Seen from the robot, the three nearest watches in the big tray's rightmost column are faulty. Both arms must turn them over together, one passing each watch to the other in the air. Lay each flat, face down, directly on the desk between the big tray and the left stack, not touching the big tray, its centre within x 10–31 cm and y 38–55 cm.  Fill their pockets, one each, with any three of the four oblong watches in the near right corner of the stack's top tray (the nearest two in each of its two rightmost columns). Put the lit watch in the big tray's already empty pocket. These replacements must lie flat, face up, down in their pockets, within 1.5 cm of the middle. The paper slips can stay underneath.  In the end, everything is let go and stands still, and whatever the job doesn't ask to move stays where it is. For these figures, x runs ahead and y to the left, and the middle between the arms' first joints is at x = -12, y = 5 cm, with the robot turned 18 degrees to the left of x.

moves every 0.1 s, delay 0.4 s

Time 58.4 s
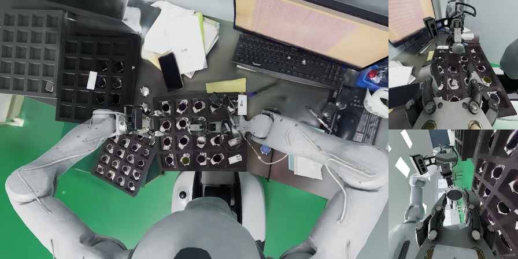C582 R466707258401512499512599501037e580647231 L451706260599511501501500400060e369637215

R495499501499499505500 L504501499500500496500
R495498502500500505500e498515496 L504502500500500496500
R495499502500500504500e499516495 L504501500500500496500
R498500501 L502501500
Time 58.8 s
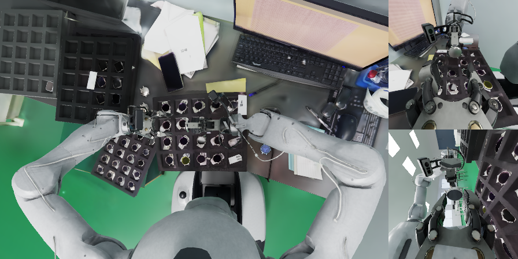C582 R464706259400506499506600501037e578651231 L453706260600505501501500400060e370640216

hold
hold
hold
hold
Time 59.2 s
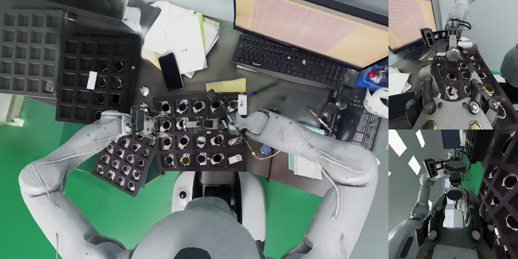C582 R463705260400501499501600501037e577655230 L454706260600500501501499400060e371642217

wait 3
L509500501
L516499501
L518497500
L513498499
L511498500
L510498500e500504498
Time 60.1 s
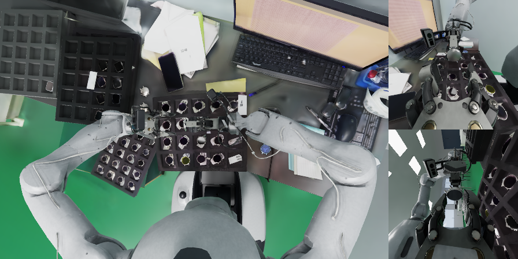C582 R463706260400501499501600501037e577655230 L457706260600500502502500400060e372642217

L509499500e499504498
L507499499
L507500499
L507499499
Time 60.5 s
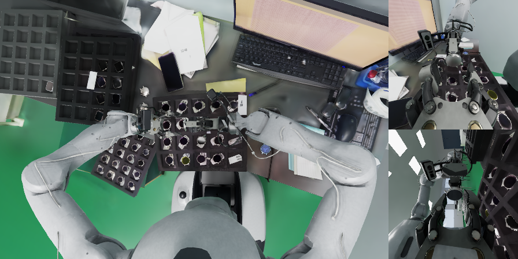C582 R463706260400501499501600501037e577655230 L462705260600500501501500400060e373643218

L506500499
L505500499
L504500499500500500494
L503499499500500500494
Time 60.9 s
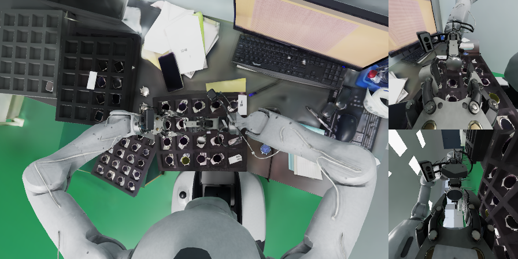C582 R463706260400501499501600501037e577655230 L463705260600500501501500400060e373644218

L502499499500500500488
L501499500500500499488
L500499500500500499488
L501500500500500500488
